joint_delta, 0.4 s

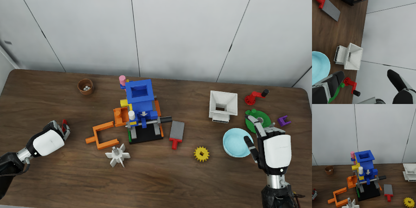R joints 4 -63 12 -28 -23 13 -31, 404 -315 250, 74 38 -55, 54 15 83, 71, tips -13 111 183, -9 201 178, -16 123 108, -30 128 112, -51 130 118. L joints -5 54 -16 11 107 -6 45, 432 363 53, 77 22 -60, 25 -97 -4, 33, tips 48 134 168, 45 185 164, 39 129 100, 54 131 101, 76 130 103. Camera 102 -56 1005, 44 4 -90, 8 -100 0

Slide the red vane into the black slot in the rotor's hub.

R500500500500500500500505t500501500i500500500m500500500 L508514476516489518565496t500500500i500500500
